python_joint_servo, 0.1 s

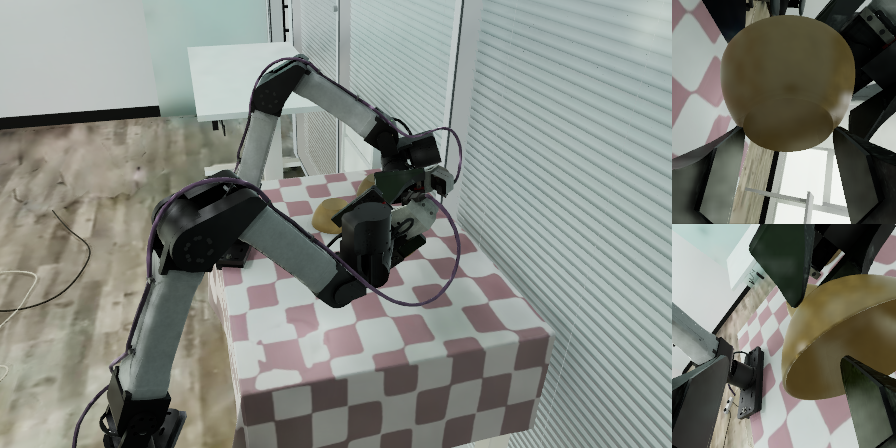R joints 36 113 64 52 -50 47, 314 99 205, 8 100 2, 70 -4 -72, 87. L joints 3 108 74 -36 76 -12, 349 163 180, 14 -96 -23, -12 -24 96, 68. Camera 336 -804 725, -8 86 -50, 100 9 0
right.servo_j([0.625, 1.979, 1.110, 0.903, -0.868, 0.827])
right.gripper.move(0.087)
left.servo_j([0.061, 1.878, 1.285, -0.633, 1.330, -0.205])
left.gripper.move(0.068)

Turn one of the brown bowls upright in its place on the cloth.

right.servo_j([0.613, 1.993, 1.136, 0.910, -0.903, 0.838])
right.gripper.move(0.058)
left.gripper.move(0.028)
